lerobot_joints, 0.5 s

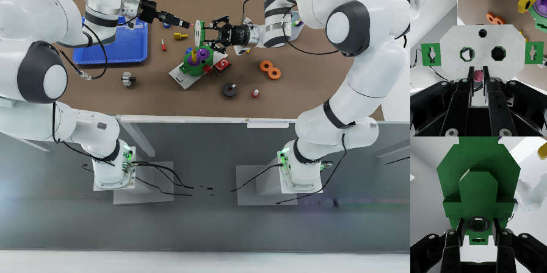R joints -6 19 25 -134 99 81 -19, 368 13 230, -26 91 34, -72 5 -69, 40. L joints -14 -15 -5 -142 -79 108 -104, 395 83 248, -9 -93 -34, 70 19 -69, 14. Camera -281 14 1001, 31 -1 -95, 1 -100 1
{"right_j1.pos": -5.7, "right_j2.pos": 18.7, "right_j3.pos": 24.9, "right_j4.pos": -133.8, "right_j5.pos": 98.6, "right_j6.pos": 81.1, "right_j7.pos": -19.2, "right_grip.pos": 46, "left_j1.pos": -13.5, "left_j2.pos": -15.4, "left_j3.pos": -5.4, "left_j4.pos": -141.6, "left_j5.pos": -78.8, "left_j6.pos": 107.7, "left_j7.pos": -103.7, "left_grip.pos": 15}

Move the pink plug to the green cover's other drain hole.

{"right_j1.pos": -5.7, "right_j2.pos": 18.7, "right_j3.pos": 24.9, "right_j4.pos": -133.8, "right_j5.pos": 98.6, "right_j6.pos": 81.1, "right_j7.pos": -19.2, "right_grip.pos": 1, "left_j1.pos": -12.9, "left_j2.pos": -12.8, "left_j3.pos": -5.4, "left_j4.pos": -139.8, "left_j5.pos": -78.5, "left_j6.pos": 106.7, "left_j7.pos": -103.2, "left_grip.pos": 0}
